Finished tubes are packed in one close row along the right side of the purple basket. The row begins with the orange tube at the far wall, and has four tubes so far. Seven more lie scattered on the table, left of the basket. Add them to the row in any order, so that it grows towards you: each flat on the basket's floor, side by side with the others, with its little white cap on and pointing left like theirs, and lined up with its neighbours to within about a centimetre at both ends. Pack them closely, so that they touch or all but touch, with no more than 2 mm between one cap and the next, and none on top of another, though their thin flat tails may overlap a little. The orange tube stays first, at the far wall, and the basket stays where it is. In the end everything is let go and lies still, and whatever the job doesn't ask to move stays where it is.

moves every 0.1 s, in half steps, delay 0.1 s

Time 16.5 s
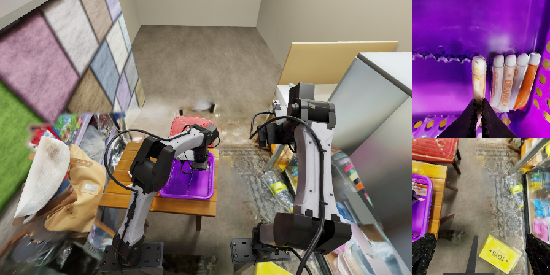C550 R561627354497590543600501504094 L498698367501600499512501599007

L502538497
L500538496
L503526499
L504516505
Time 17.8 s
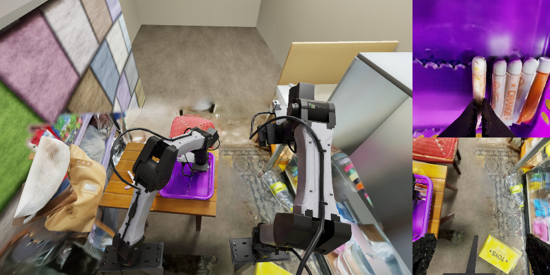C550 R561627354497590543600501504094 L498704367501600498512501599007

L499532497
L498536495
L498538495
L500500500
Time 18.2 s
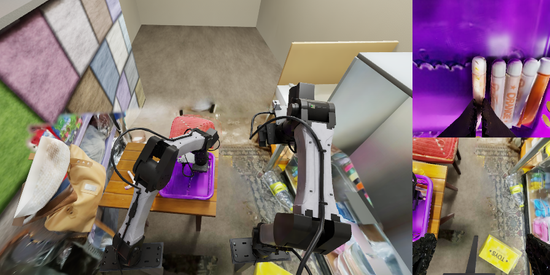C550 R561627354497590543600501504094 L498704367501600499512501599007

hold
L500500500
hold
L500500500500500500506
L500500500500500500506
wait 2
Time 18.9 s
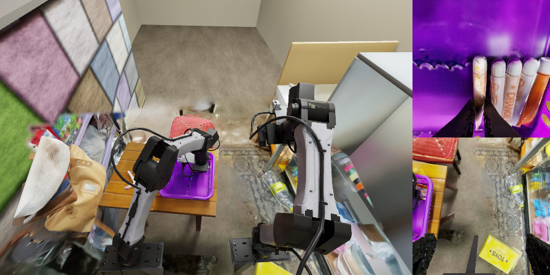C550 R561627354497590543600501504094 L498704367501600499512501599011

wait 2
L500496500
L500492500
L500480500
L498470499
L490448497500512500507
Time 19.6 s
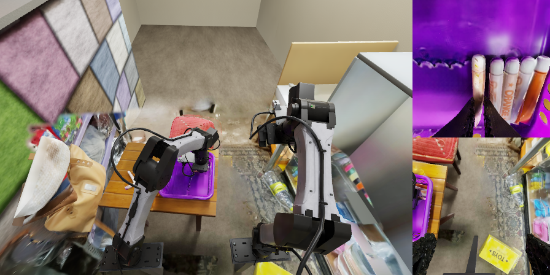C550 R561627354497590543600501504094 L499703368501600499512501599011

L482428492500522500507
L452410484501532498507
L426392481505536496500
L406396479507534495506
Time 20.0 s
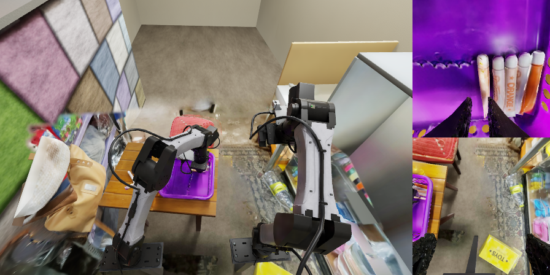C550 R561627354497590543600501504094 L495696366500600497526503597021

L396418473504530497500
L399446468500528500500
L432472471500522500500
L432476471500522500500
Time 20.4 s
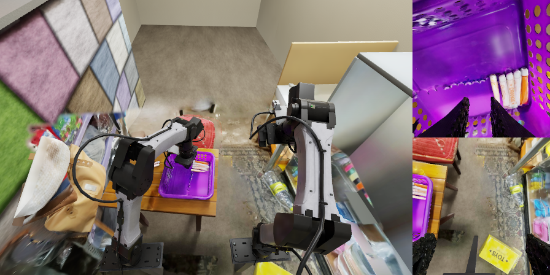C550 R561627354497590543600501504094 L480686363500600498539502592025

L426472472504524497500
L410468472504524497500
L430468481506518497500
L434474483507520495500
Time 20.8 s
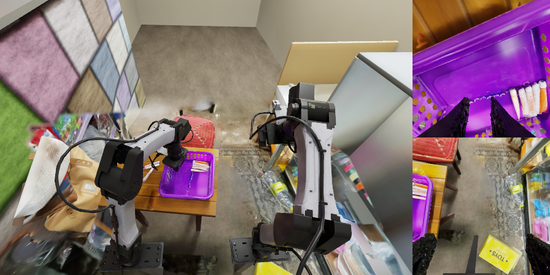C550 R561627354497590543600501504094 L469684360500600497546502589025

L429482476505524496500
L415484471505526496500
L434482483509520496500
L438484483509522496500
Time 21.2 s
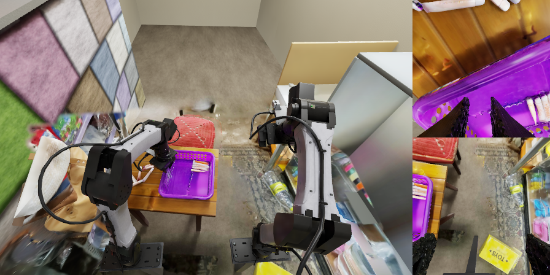C550 R561627354497590543600501504094 L457683356500600495554504584025

L435490482509524496500
L420494478509526496500
L435492489511520497500
L440494492514522496500
